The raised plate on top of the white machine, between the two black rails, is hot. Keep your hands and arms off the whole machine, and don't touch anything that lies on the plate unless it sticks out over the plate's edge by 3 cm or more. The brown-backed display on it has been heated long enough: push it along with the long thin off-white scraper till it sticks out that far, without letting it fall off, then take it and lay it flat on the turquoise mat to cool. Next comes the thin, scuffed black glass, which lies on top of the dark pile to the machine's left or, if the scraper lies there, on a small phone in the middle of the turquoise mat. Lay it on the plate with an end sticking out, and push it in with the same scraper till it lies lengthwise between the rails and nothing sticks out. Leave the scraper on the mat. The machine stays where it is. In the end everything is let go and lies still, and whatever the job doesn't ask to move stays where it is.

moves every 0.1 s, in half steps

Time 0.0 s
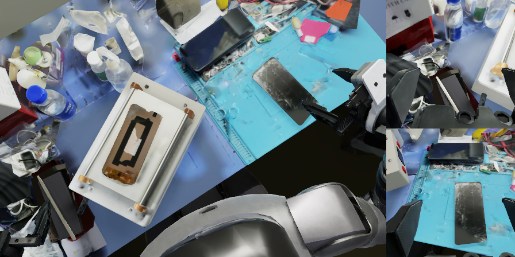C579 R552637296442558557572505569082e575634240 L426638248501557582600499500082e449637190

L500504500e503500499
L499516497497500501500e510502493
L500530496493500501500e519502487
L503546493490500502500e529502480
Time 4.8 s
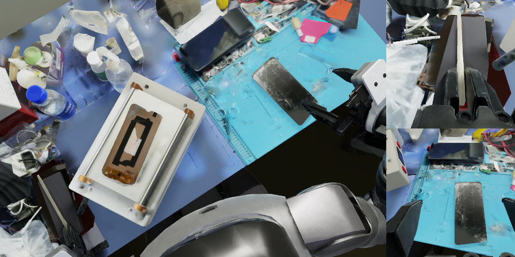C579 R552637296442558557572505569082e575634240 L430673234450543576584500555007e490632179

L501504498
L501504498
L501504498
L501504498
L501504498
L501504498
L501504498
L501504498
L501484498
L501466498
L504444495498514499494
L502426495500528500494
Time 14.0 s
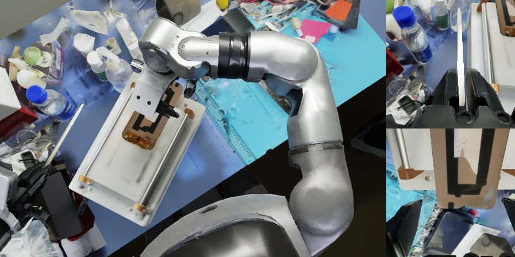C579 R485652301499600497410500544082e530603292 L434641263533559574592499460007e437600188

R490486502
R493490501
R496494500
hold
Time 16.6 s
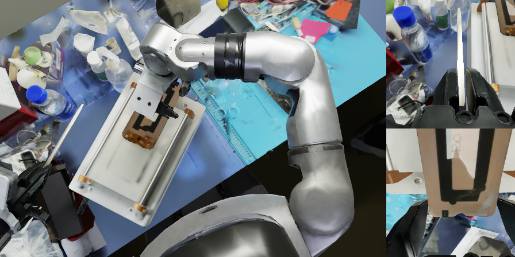C579 R484656303497600499410497543068e529602292 L434641263533559574592499460007e437600188

hold
R501480498
R501460498
R517460510497482501490
R532474521494464504490
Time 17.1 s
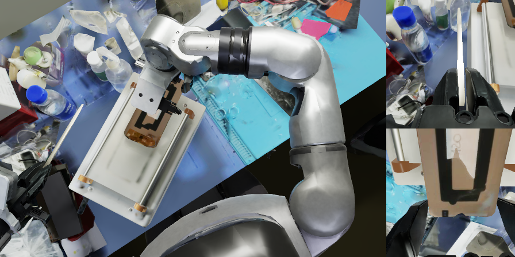C579 R486652304497600498408498539068e531601292 L434641263533559574592499460007e437600188

R552494526485448515490
R563508526475442526490e555512500
R576518521478438534490e558520498
R586526519487434538490
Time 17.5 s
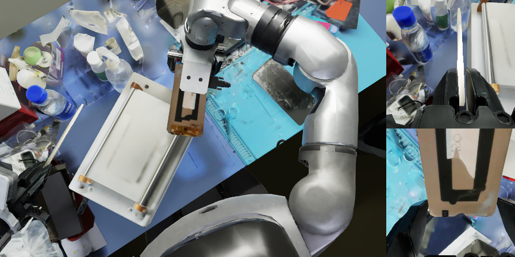C579 R498655308486597482401487508068e540603293 L434641263533559574592499460007e437600188

R590542514505432522490
R587550515523430508490
R572560510530432492490
R558568507531432479490
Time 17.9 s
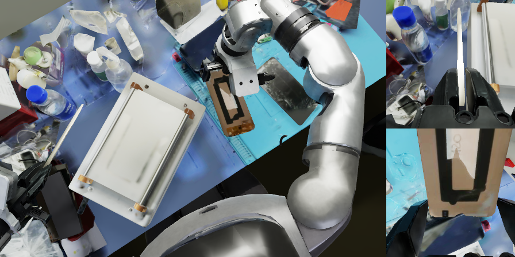C579 R512665310488598486407484467068e545609291 L434641263533559574592499460007e437600188

R538560508530436478490
R526550511529440480490
R516546514519460487490
R510550511513476491490
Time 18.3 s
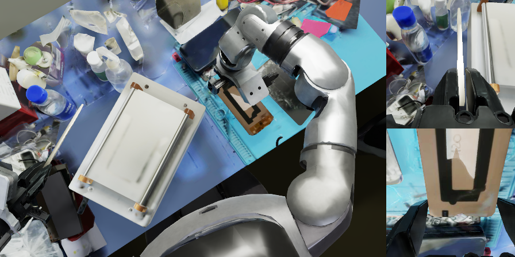C579 R515675311500600497421498439068e544613291 L434641263533559574592499460007e437600188

R507542508507490494490
R507530510505496498490
R504516506
R506508505
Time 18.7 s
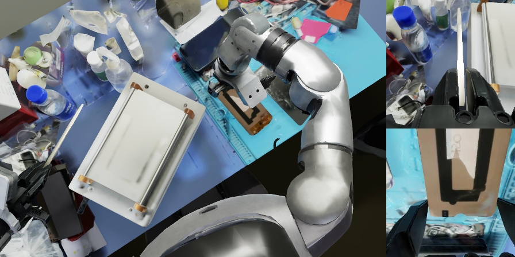C579 R516680311500600499423499436068e543616290 L434641263533559574592499460007e437600188

R505504502
R504502502
R504502502501500498516
R504502502501500498516
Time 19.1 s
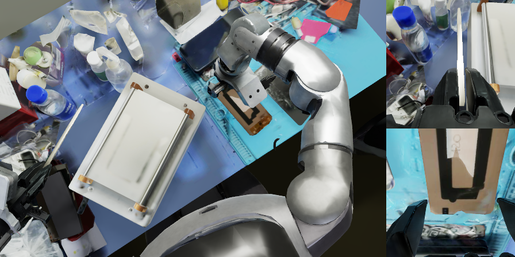C579 R516680311500600499423500436076e543616290 L434641263533559574592499460007e437600188

R504500502501500498510
hold
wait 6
R499478502
R500456500
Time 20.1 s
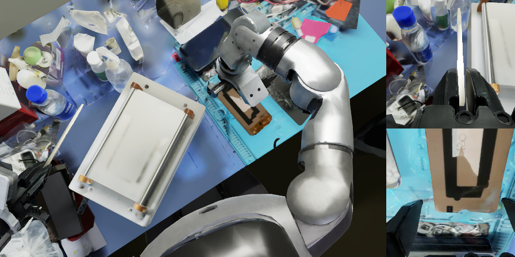C579 R517679312502600501423502437081e544615290 L434641263533559574592499460007e437600188

R534456511507496503500
R568470524514490504500
R594480529504488500500
R599486525491490496500
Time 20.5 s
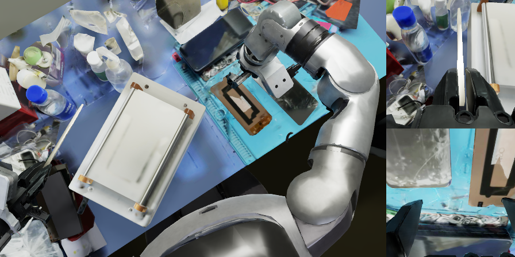C579 R528673317499600504425502434081e552610289 L434641263533559574592499460007e437600188

R587492521489496495500
R574496520493500497500
R541500512
R521500507e502486501
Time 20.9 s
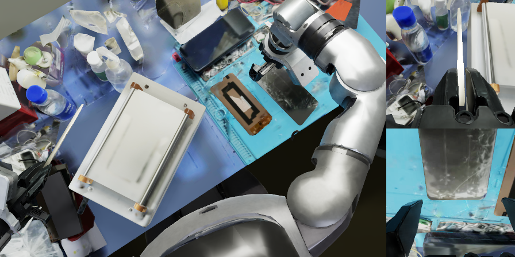C579 R538671320500600500426500432081e554606289 L434641263533559574592499460007e437600188

R508502501e499490502
R505504498
R506504496
R504502500
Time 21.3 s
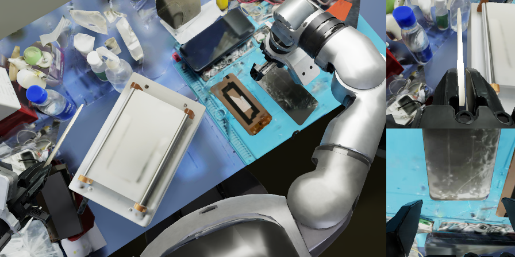C579 R539672320501600500426500432081e554605289 L434641263533559574592499460007e437600188

hold
hold
hold
hold
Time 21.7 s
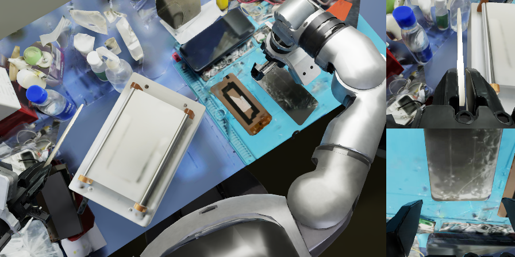C579 R539672320501600500426500433081e554605289 L434641263533559574592499460007e437600188

R499510497
R497520497
R496526498
R495526502
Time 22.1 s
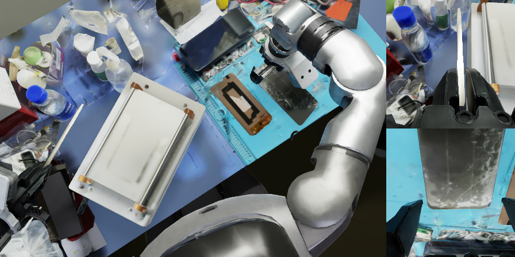C579 R539675319501600499426499433081e553607289 L434641263533559574592499460007e437600188

R496524505
R498524504
R503516503e492496503
R503508503e495492502
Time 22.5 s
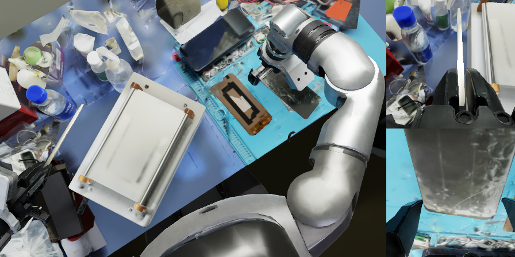C579 R539679320500600499426500433081e552609290 L434641263533559574592499460007e437600188

hold
hold
R500500500500502500484
R500498500500502500484
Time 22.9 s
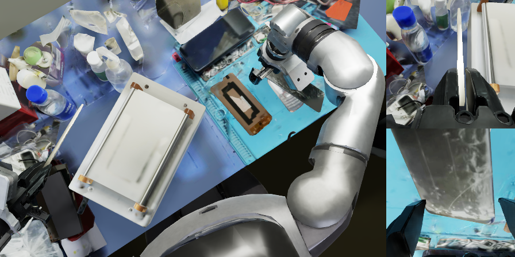C579 R539679319500600499426500433070e552608290 L434641263533559574592499460007e437600188

R500498500500500500491
hold
hold
hold
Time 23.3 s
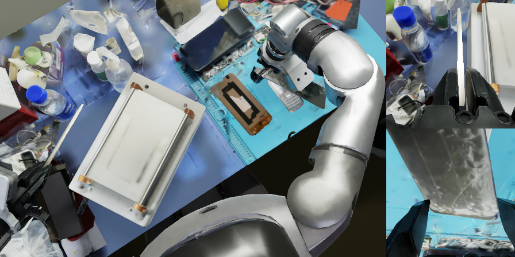C579 R539679320500600500426500433066e552608290 L434641263533559574592499460007e437600188

hold
hold
hold
hold
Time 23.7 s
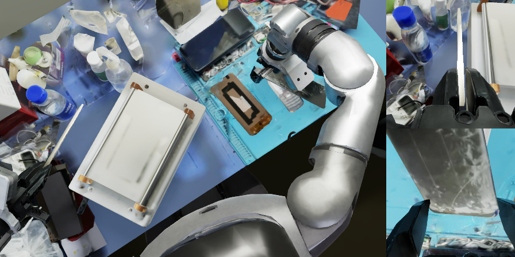C579 R539679320500600500426500433066e552607290 L434641263533559574592499460007e437600188

R500486500500500500517
R500470500500500500517
R499464497500500500509
R497464497
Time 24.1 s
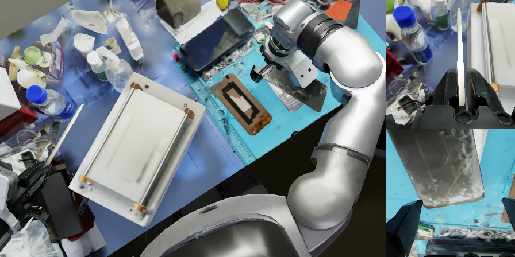C579 R539674320501600500426501433081e553605290 L434641263533559574592499460007e437600188

R495478496
R496492498
R496500498
R496500500
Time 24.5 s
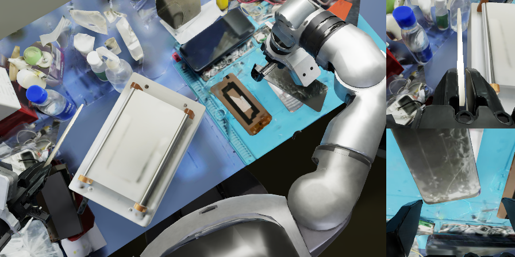C579 R539672319501600500426500433081e553603289 L434641263533559574592499460007e437600188

R496500500
hold
hold
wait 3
R505502502504494506500
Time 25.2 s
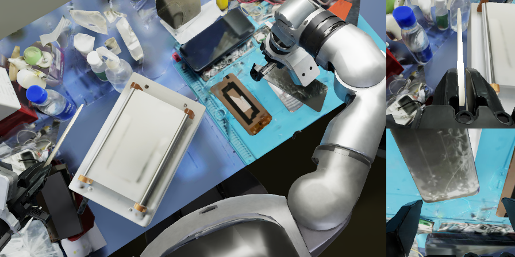C579 R539672319500600500426500433081e554603289 L434641263533559574592499460007e437600188

R511504505508486510500
R515504511515472515500
R516504514519462517500
R509502513515464515500
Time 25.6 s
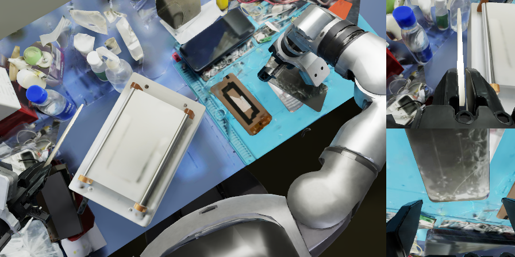C579 R542672321490599507436499423081e560602286 L434641263533559574592499460007e437600188

R500500511510468511500
R499500508506480505500e501486498
R503500503504492500500e497486501
R505502498
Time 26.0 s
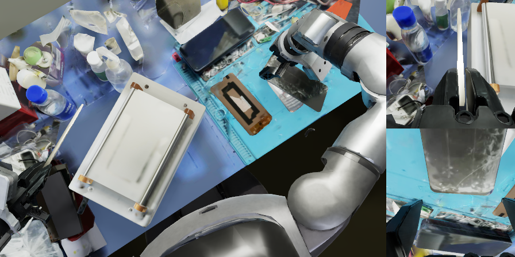C579 R541672322485599509445500416081e561600285 L434641263533559574592499460007e437600188

R507504494
R504500500
hold
hold
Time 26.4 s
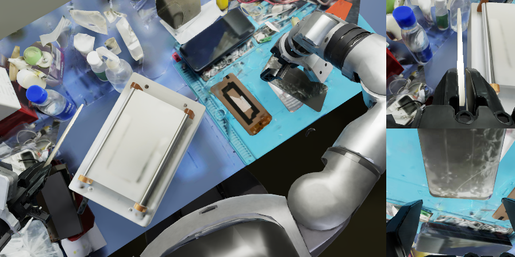C579 R542672322486599509445499417081e561600285 L434641263533559574592499460007e437600188

hold
R500508500500498500500
R501518498
R503526499
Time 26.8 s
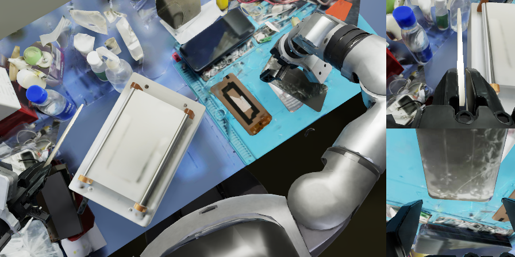C579 R541674321485599509445499416081e561601285 L434641263533559574592499460007e437600188

R503528499
R502526501
R502526501e484504511
R502518501e485498509
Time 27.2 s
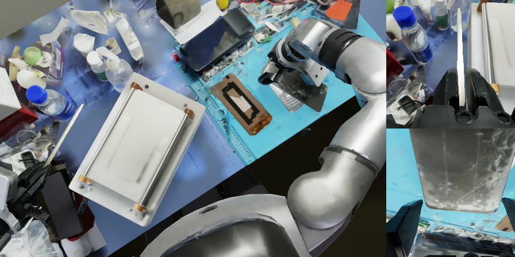C579 R541678322485598509446499416081e560603286 L434641263533559574592499460007e437600188

R505512498
R508508497
R503504499
R503502499498500499484
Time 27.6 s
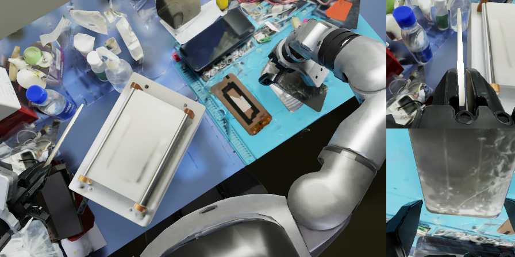C579 R542679322485599509445499416078e559603287 L434641263533559574592499460007e437600188

R500502500498500499484
R502502501500500500491
R501500498500500500493
R499500497500498500493
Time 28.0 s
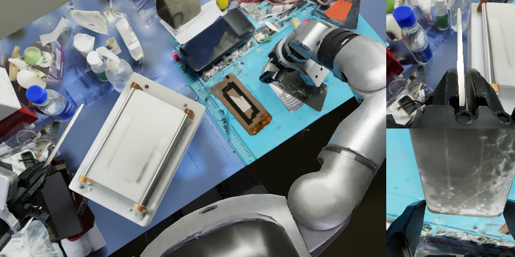C579 R542679322486599509445500416073e558603287 L434641263533559574592499460007e437600188

R499500497498500499493
hold
hold
hold
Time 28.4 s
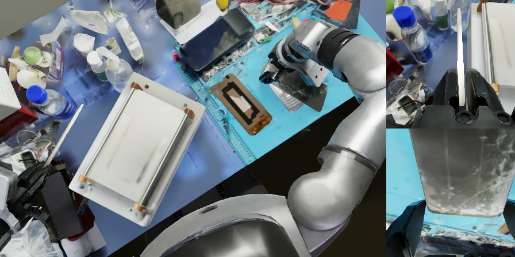C579 R542679322486599509445500416073e559602287 L434641263533559574592499460007e437600188

hold
R500480500
R500458500
R479450493498516505490
R459452484493532510490
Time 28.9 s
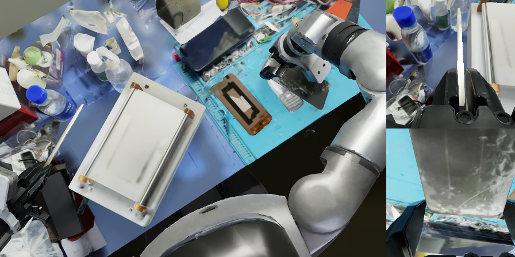C579 R540672322485598509441499419073e559599286 L434641263533559574592499460007e437600188

R426454474487554514490
R407452467483564514490
R395454460480570511490
R387452458479572508490
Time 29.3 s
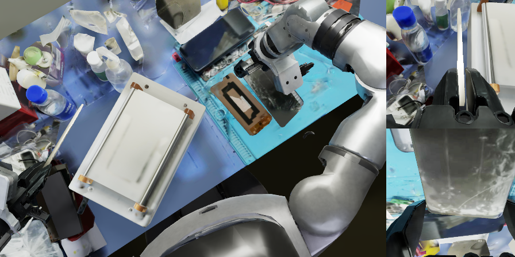C579 R526665317485598509415491448073e556596288 L434641263533559574592499460007e437600188

R389448459477572503490
R391446460473574501490
R402450460469574497490
R409456459466574493490
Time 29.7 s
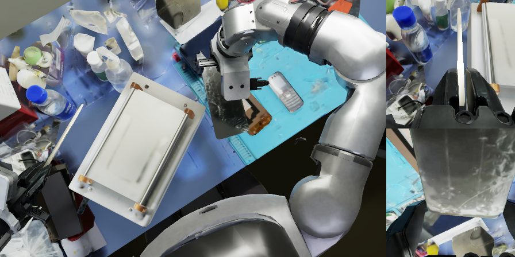C579 R507656311489599501401489489073e547594290 L434641263533559574592499460007e437600188

R408466461472572485490
R406474465479572478490
R413486470495566472490e398502502
R423492476509562469490e393504489
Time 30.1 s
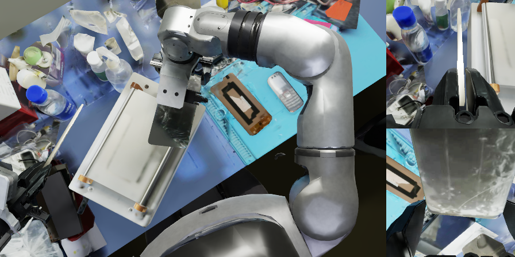C579 R491654304505600495404506526073e531593292 L434641263533559574592499460007e437600188

R442490487515548476490
R462486496517536486490
R483488503510522493490
R495492502505510498490
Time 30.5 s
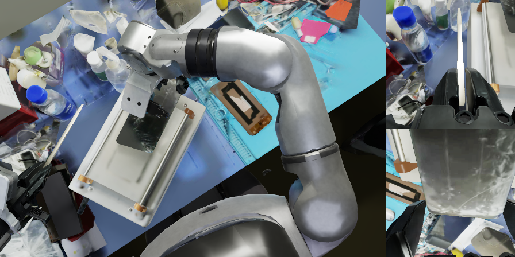C579 R484653303514599502411512543073e520593289 L434641263533559574592499460007e437600188

R498494504
R497494501
R497494501
R497492501
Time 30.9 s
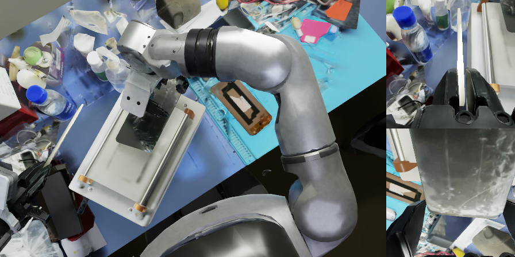C579 R484653303514599502411512544073e519593289 L434641263533559574592499460007e437600188

R498494499
R498496499
hold
hold
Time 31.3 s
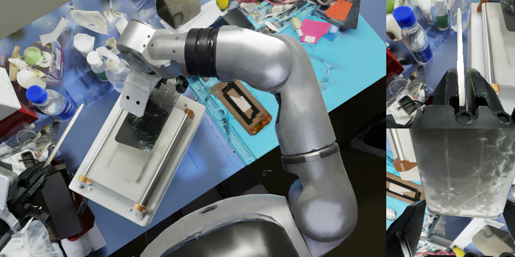C579 R484652303514599502411511544073e520593289 L434641263533559574592499460007e437600188

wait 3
R501514498500502500490
R501526498501502503490
R501532498
R503532499
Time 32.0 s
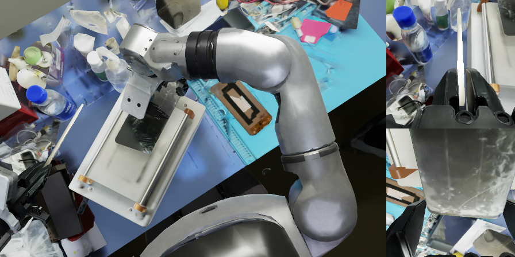C579 R484655303512599501412510546073e520594289 L434641263533559574592499460007e437600188

R504522502
R502512501
R502506501503500499514
R502506501503500499511
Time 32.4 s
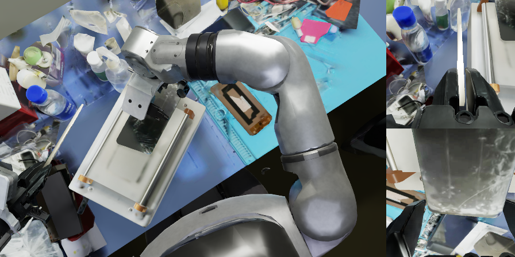C579 R484656302512599501412510546077e520595290 L434641263533559574592499460007e437600188

R502506501501500498507
R501506503
R503504503
R502504501
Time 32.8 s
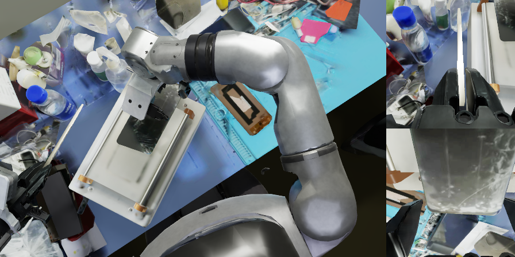C579 R484657303512599502412510546081e519595290 L434641263533559574592499460007e437600188

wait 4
R498486499
R497474501
R497458501
R496450500
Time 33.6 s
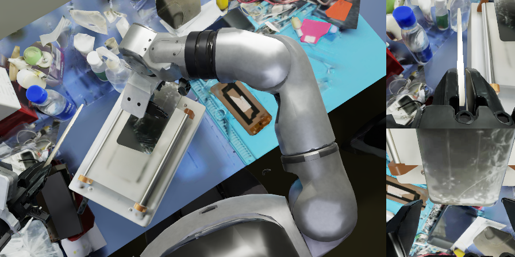C579 R484653304513599503412510546081e521593290 L434641263533559574592499460007e437600188

R509460495486506516500 L509500509511500494494
R522474490473510532500 L518500514522500490494
R535484481461516544500 L531496525538500478494
R534488467454516549500 L539494531549500469494
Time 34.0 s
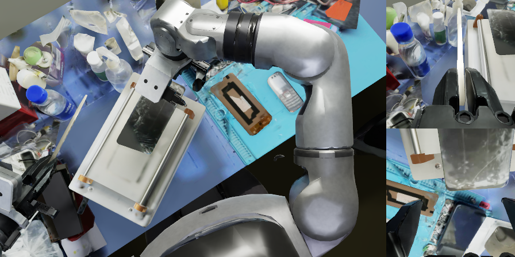C579 R491649303496599487416504554081e533593291 L437639267538543582591499459007e436603190

R539486463448518551460 L556490547545514463494
R539482463447516551460 L569490555536530464494
R540480465449516554460 L570500558505546478494
R540476470454516558479 L566518554475554491494
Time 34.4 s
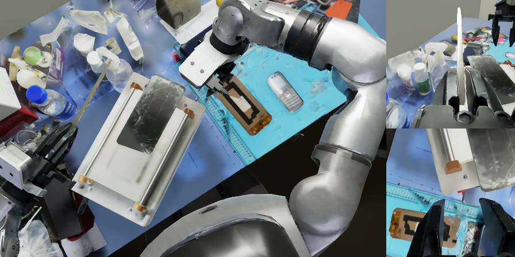C579 R501649298465585460424500565031e552598289 L449632280560516578580499439006e431609201

R540472474458524560492 L558534546445550506494
R537466475462528560500 L553538537431542517494
R541462477464532552500 L543538526426530533494
R546460481466534546500 L536530523428520542494
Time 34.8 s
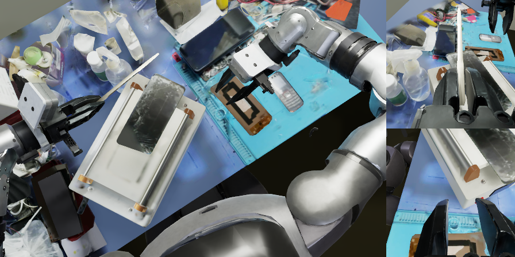C579 R511647293435559452440498580027e566602282 L460631290574544551561487422006e428611221

R539460487473526536500 L528526521438512555494
R532460492481520529500 L521520521445506563494
R515470500492512518500 L519514522456508568494
R505482502498506510500 L519506526466510570494
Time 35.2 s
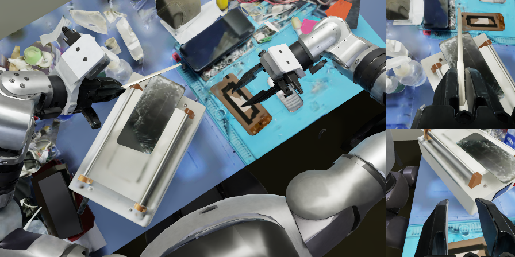C579 R517643291423544454449500586027e571602277 L469631295556579526556487418006e432603242

R499490502 L513504525475514566494
R499492502 L505500524481516562494
R499492502 L494498519487514549494
R499492502 L489496515493510536494
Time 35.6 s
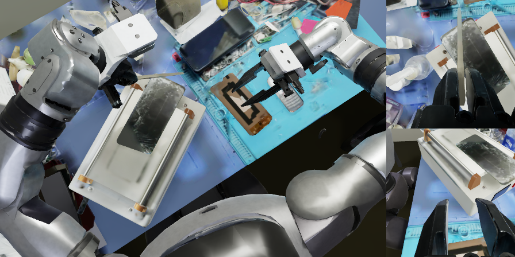C579 R517642292422544454449499586027e571602277 L472631298530595511548495412006e443593254

R499494502 L487496509497504521494
L490494507501500512494
L492492507504498506494
L495490506505498504494
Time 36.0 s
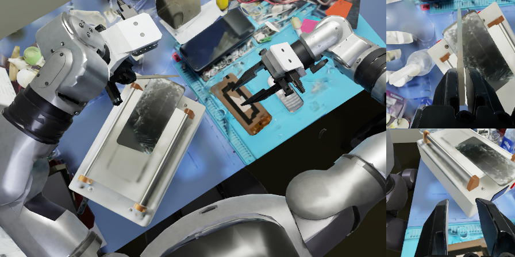C579 R516641292422543455449499586027e571602277 L471631298526596508547495412006e445591256

L495490506505498504494
L495490506505500504494
L496492505
L497496503
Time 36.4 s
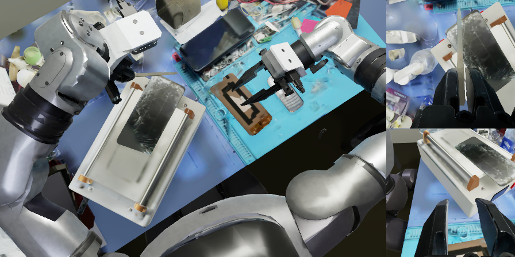C579 R516641292422543455449499586027e571602277 L471630299524597510547497412006e445591256

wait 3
L498506499
L498514499
L499520497
L502520496
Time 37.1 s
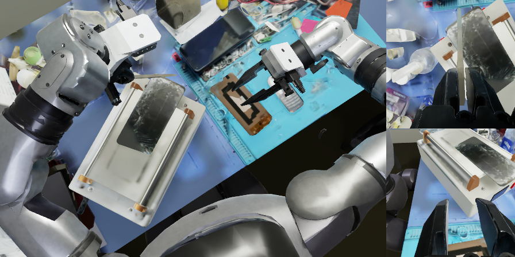C579 R517641292422543455449499586027e571602277 L470633299523597510547497412006e445592256

L501512498
L503504499
L500500491
L496500480
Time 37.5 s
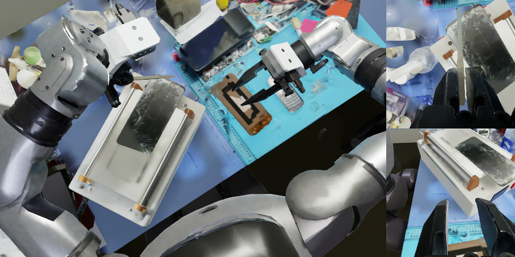C579 R517641292422543455449499586027e571602277 L469633298523597510547498412006e444593255

L494502473
L495502472
L495502472
L495502472501500498494
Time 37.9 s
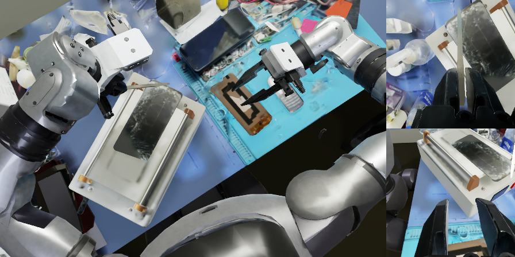C579 R517641292422543455449499586027e571602277 L467633294523597511548499412006e440593251

L491510472506500487494
L484518471511502476494e454526446
L483522470517504468494e449536429
L489524471520508465494
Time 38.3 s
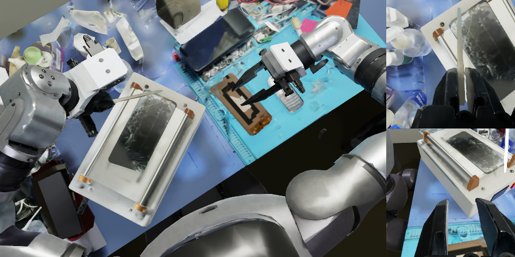C579 R517641292422543455449499586027e571602277 L461638288534592517550497414007e432598241

L494524473520508465494
L496518479524508467494
L500508480515506476494
L502500481508506486494
